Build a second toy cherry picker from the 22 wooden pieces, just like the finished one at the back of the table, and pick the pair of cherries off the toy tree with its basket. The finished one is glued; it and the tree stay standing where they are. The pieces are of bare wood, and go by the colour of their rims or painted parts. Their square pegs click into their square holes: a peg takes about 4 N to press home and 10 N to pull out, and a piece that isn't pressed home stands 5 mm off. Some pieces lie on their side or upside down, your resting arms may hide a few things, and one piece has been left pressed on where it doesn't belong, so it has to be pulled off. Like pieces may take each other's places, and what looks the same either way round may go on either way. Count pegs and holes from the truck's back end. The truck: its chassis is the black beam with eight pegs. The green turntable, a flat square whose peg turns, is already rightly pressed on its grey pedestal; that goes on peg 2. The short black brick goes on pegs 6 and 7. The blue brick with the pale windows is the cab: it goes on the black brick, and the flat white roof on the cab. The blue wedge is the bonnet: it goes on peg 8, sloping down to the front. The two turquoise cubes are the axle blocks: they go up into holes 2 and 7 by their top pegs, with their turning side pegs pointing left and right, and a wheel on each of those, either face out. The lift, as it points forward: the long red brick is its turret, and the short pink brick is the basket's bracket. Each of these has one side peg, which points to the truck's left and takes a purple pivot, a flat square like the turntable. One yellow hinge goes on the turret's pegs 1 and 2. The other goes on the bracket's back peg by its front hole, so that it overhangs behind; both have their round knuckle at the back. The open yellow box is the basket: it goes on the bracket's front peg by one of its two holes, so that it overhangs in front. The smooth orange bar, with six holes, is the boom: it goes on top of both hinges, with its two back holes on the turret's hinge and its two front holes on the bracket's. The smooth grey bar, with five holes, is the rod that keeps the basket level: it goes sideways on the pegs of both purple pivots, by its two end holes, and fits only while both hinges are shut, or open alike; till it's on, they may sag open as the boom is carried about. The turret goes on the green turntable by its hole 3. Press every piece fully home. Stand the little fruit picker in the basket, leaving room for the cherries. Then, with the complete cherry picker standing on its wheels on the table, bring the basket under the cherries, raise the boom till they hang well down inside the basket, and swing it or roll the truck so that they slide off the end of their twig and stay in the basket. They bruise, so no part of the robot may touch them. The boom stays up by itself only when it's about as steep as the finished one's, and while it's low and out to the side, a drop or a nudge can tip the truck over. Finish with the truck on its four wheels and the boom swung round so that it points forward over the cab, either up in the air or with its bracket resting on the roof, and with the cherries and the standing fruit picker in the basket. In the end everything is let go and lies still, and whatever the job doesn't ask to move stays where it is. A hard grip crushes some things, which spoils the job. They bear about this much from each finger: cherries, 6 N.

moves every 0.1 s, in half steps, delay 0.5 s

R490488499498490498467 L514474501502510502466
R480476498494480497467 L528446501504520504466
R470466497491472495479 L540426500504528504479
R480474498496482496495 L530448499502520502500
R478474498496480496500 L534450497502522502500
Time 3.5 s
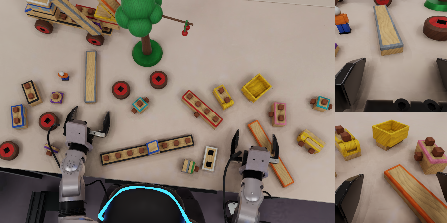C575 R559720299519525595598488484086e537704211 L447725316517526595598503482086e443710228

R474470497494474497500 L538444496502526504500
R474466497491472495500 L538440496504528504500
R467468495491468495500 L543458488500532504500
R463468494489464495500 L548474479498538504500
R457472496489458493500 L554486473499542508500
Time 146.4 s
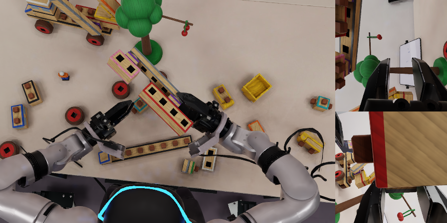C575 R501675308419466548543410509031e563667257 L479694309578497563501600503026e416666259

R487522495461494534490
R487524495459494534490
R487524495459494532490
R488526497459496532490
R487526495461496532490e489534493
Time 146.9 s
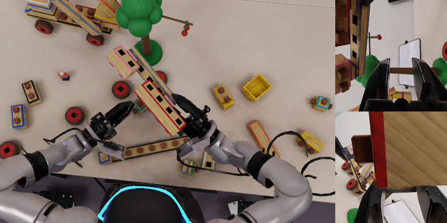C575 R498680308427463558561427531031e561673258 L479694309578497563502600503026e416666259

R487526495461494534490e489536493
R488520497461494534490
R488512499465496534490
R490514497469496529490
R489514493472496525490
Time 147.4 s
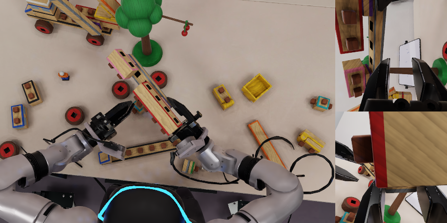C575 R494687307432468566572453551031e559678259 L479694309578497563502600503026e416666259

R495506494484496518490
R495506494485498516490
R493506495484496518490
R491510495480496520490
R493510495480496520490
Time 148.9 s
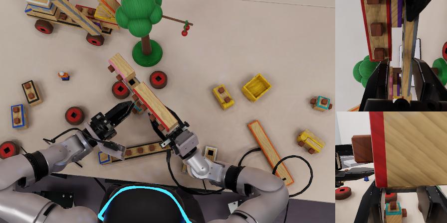C575 R490696307438476575577498564031e555686258 L479694309578497563502600503026e416666259

hold
hold
L504508496496500504500
L507516489493500507500
L514516497493500507500
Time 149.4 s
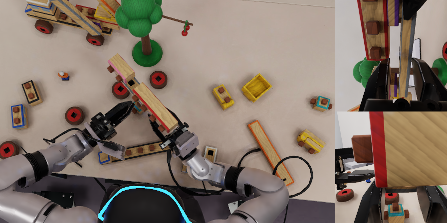C575 R490695307438475574577500564031e555686258 L479694309578497563502600503026e416666259

L517512506494500505500
L520506514
L516502518
L514500517
L509498513
L509498513
L509498513
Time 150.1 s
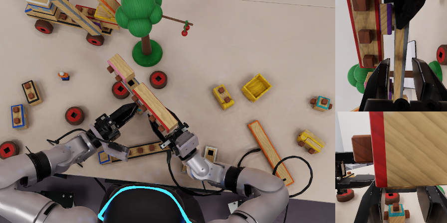C575 R490695307438475574577500564031e555686258 L482697309578502562499600498026e417667261

L509498513
L505498510
L505496510
L503496506502500502474
L503496506502500502474
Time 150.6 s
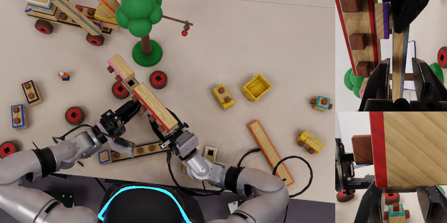C575 R490695307438475574577501564031e555686258 L485697312578502563499600498026e419669263

L500500502502500502485
L500500502500500502484
L500500502500500502484
hold
hold
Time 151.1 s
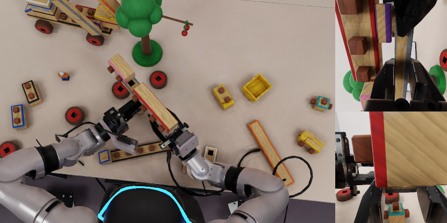C575 R490695307438475575577501564031e555687258 L486696313578502563499600499016e419670264

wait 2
R500500500500500500518
R500500500500500500518
R500500500500500500516
R500506502 L502494498
R500506502 L502494498
R500504502 L502496498
hold
R507496493
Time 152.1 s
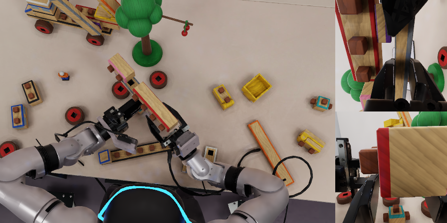C575 R491694307439474574577502564048e555686258 L486697313577504563497600498016e419669264

R513492485
R523480470
R530472455
R520480464 L488482501491498513490
R506492477 L478464500482498524490
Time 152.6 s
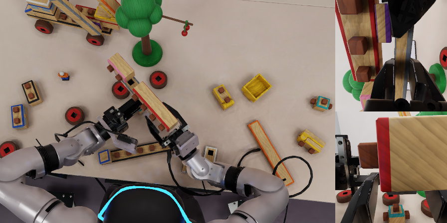C575 R491695307438475574577501564048e556685257 L486697313577502563498600499016e419669264

R497502490 L472452499475498533490
R499504494 L479454494471500533490
R500504496 L477464492469500533490
R502504496 L473470495469500533490
R502504496 L469484495469498533490
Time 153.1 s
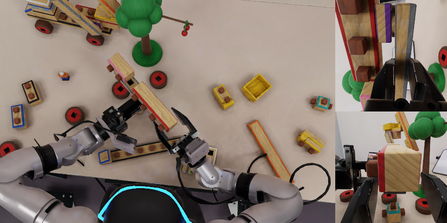C575 R495690302439474575577501564048e561682254 L483694314576510565490599495016e418666262

L465492495471498533490
L460500500471496533490
L458500502471496533490
L458500500471496533490
L458498500471496533490
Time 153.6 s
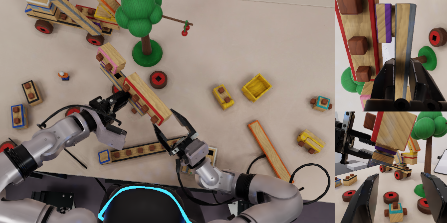C575 R495691301438475575577501564048e561682254 L478685312570542558466591476016e416655256

L458498500469496533490
L458498502469496531490
L456498502471496531490
L454496501471496531490
L456506500471498531490
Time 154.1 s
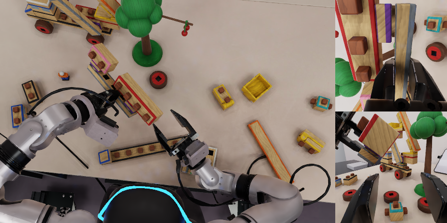C575 R495691301438475575577501564048e561682254 L470686311553570547444571457016e417653256

L456516498469498531490
L460544498473498529490
L464562500476498524490
L468572501482498522490
L470574501484498522490
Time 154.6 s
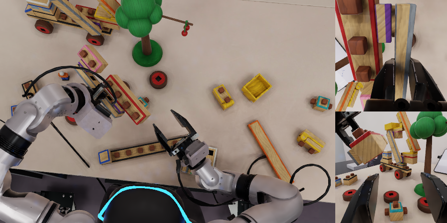C575 R495691301438475575577501564048e561682254 L462687311533590529430544444016e420652262

L472574503484498520490
L476572502486498518490
L480550504491498513490
L482540504495498511490
L486536503495498507490
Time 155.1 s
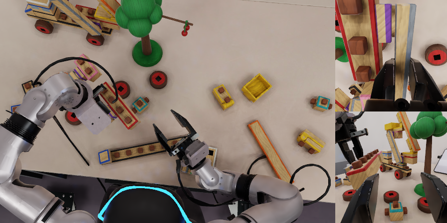C575 R495691301438475575577501564048e561682254 L455700310516598512424520438016e423654268

L488538503495498507490
L488530503497498506490
L490524505
L490518503
L492516503498498504490
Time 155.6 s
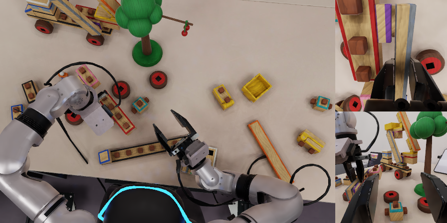C575 R495691301438475575577501564048e561682254 L453713309507600504422508438016e425658271

L492514503
L492516503
L490514503498498504490
L492508503
L494502505
